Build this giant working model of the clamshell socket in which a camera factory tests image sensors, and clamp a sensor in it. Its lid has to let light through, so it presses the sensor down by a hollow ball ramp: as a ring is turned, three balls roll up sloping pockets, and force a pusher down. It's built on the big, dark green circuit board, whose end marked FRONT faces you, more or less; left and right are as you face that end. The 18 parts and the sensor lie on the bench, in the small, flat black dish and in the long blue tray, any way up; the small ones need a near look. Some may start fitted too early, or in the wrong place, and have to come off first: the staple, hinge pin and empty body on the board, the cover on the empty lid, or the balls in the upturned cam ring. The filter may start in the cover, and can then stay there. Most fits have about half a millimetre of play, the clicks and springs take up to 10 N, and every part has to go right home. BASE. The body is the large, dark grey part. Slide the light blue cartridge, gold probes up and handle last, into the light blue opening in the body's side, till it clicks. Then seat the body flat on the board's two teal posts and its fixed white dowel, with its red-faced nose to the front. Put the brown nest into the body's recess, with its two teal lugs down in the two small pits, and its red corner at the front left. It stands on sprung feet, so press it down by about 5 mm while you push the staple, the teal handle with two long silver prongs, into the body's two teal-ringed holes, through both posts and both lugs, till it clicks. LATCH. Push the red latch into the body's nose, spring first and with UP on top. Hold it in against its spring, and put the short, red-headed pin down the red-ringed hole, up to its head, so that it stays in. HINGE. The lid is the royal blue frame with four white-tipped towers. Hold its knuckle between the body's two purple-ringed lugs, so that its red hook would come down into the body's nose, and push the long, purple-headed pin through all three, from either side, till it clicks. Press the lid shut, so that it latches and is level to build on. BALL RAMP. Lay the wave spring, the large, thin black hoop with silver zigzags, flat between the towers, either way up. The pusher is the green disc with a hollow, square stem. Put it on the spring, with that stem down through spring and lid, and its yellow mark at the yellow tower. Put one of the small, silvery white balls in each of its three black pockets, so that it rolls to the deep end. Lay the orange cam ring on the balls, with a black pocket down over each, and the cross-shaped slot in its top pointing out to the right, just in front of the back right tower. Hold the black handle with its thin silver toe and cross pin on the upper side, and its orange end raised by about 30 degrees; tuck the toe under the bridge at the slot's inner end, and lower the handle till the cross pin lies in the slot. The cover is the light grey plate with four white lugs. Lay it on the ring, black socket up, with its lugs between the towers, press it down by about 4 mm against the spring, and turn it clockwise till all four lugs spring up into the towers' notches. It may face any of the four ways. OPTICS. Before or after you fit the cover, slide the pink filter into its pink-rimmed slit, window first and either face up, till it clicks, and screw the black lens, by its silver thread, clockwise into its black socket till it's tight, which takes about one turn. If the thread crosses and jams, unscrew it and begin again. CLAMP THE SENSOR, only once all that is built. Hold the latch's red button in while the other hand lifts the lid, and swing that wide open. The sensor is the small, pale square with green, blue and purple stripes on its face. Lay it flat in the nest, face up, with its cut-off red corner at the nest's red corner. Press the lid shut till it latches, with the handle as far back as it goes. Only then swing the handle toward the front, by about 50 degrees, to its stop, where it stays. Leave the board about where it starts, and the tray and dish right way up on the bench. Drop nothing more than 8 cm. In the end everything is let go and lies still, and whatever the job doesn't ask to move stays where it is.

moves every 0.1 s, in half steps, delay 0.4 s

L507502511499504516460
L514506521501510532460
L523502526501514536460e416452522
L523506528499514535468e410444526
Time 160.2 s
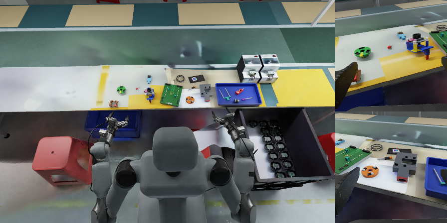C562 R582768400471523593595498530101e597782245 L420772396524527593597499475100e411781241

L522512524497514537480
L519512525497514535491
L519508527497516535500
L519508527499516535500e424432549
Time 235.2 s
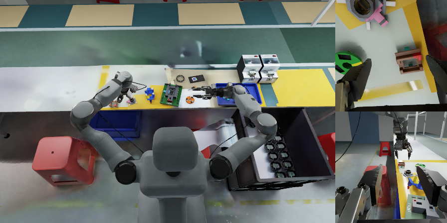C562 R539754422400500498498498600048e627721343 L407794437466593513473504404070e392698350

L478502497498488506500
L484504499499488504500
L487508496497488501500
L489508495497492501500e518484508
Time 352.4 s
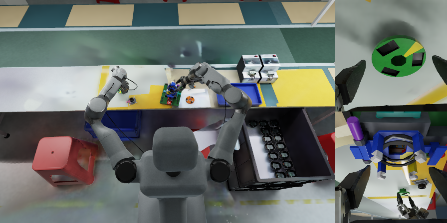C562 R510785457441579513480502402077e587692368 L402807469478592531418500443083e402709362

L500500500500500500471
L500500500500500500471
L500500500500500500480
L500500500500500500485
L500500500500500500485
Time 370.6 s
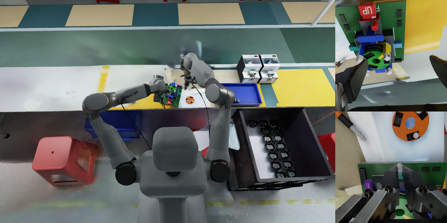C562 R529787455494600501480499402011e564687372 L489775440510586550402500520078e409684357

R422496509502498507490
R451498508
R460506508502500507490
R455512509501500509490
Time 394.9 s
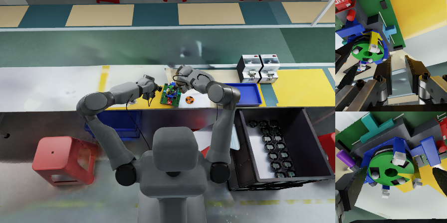C562 R508789454472593525434501424087e566674365 L485777452527579555410500544017e410676353

R521474488498502499500
R541448477498506499500
R558474483497510497500
R562520484495512496500
R565546479491514495500
R547532485493510496500
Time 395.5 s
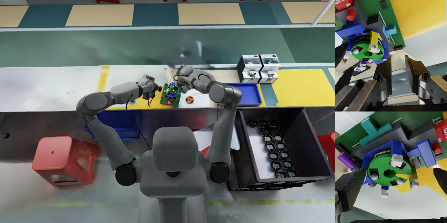C562 R511784451472593525433500426087e568672364 L485777452527579555410500544017e410676353

R543528488495510496500e498498499
R553534485495512496500e501498498
R566538485494514492500
R545526489495510494500
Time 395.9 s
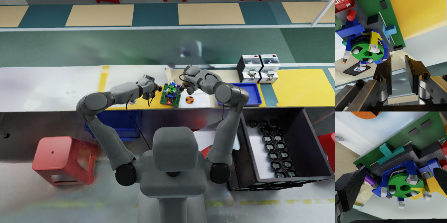C562 R522788449476594523428499431087e572670361 L485777452527579555410500544017e410676353

R537524490497508497500
R537524490496508499500
R535524490497508497500
R528518492497506497500e491498501
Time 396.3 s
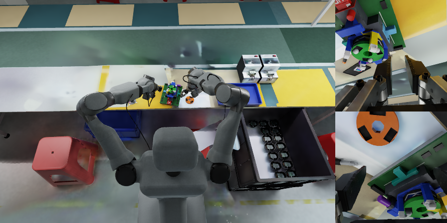C562 R531793446481596522422499437087e573670361 L485777452527579555410500544017e410676353

R519516491e489498501
R520512498499504497500
R516508497
R516508497
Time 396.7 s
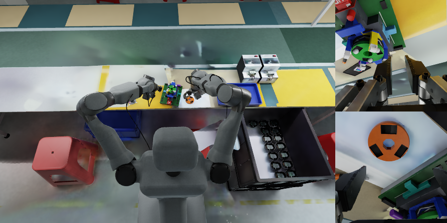C562 R538797445484596521419499442087e575671361 L485777452527579555410500544017e410676353

R516510497498504499500
R516510497
R511508497
R509506499e489498501
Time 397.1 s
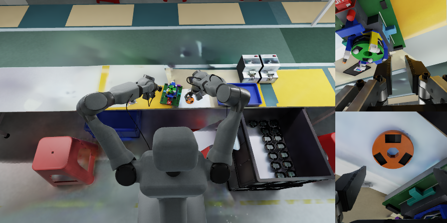C562 R541799444485597520418499443087e574671361 L485777452527579555410500544017e410676353

R504504499e487496500
hold
hold
hold
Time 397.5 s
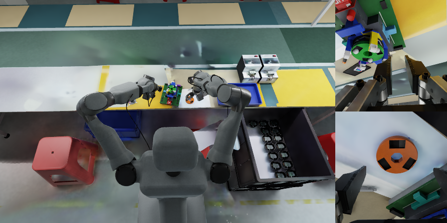C562 R543800444485597520417499445087e575671361 L485777452527579555410500544017e410676353

hold
R499520504
R496536507499500497500
R496538505
R496528505
R496524505
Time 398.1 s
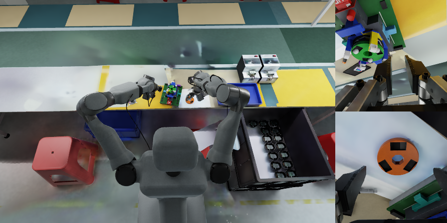C562 R543801444486597520417499445087e573671362 L485777452527579555410500544017e410676353

R494522505
R495518503
R496514505
R494516505
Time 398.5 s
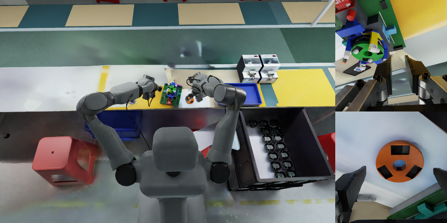C562 R543807445487597519417500445087e572675365 L485777452527579555410500544017e410676353

R495516503
R495514503e511514505
R497508503e511510504
R496504501
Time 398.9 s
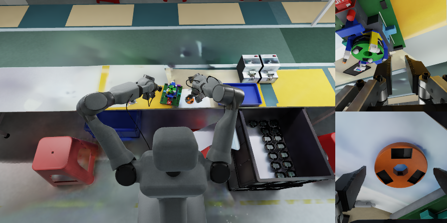C562 R542811446487597519417500445087e571678366 L485777452527579555410500544017e410676353

hold
hold
hold
R500500500500500500470 L500500500500500500540
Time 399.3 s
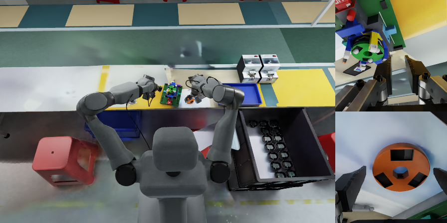C562 R542813446487597519417500445087e572680367 L485777452527579555410500544017e410676353

R500500500500500500470 L500500500500500500540
R500500500500500500479 L500500500500500500540
R501500498500500500487 L500500500500500500536
R501500498500500500487 L500500500500500500524
R500500500500500500487 L500500500500500500512
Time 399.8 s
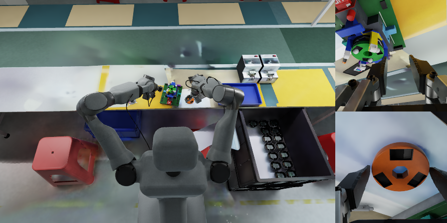C562 R542813446487597519417500445070e572680367 L485777452527579555410500544047e410676353

hold
hold
hold
hold
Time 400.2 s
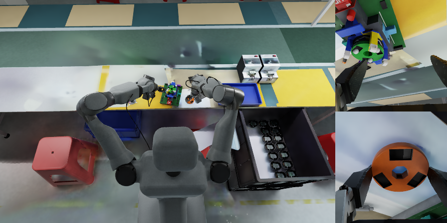C562 R542813446487597519417500445071e572680367 L485777452527579555410500544081e409676353

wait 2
R496470499501502503490 L502498494497494489500
R490440497502502507490 L504494489496488480500
R489432501502502507490 L500496485496488480500
R475446492505506518490 L503496482493488475500
R457454484507508532490 L504494480493486468500
R457460478507508538490 L502494480492486466500
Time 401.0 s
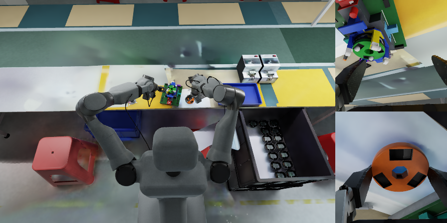C562 R541808446485597520416498445071e574677365 L486776451530578555409507540082e407677352

R454460479507508538490 L505496477489486467500
R458464481505506537490 L505494478489486467500
R457464482505504537490 L507492479489488467500
R463466484505504539490 L502494480487490467500
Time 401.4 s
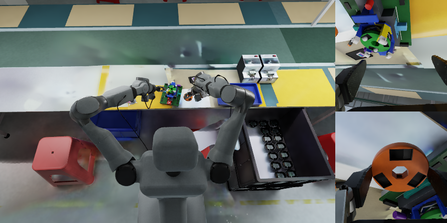C562 R535799444471592525415487449071e581672360 L486775449539574555408525531082e400681348

R462466482505504539490 L504492480487490467500
R465468485503504537490 L502494480485490466500
R462472482503502539490 L505494478485490466500
R463470484503502539490 L502494480485492468500
